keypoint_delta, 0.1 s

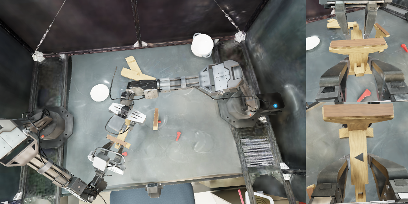R -133 793 142, -22 83 -52, -92 -1 38, 32. L -159 787 80, 36 34 87, 92 -1 -38, 33. Camera 923, -1 95 31, 100 2 0

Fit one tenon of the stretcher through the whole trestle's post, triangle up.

R500500501471500511529501487 L502502503469499514531499488
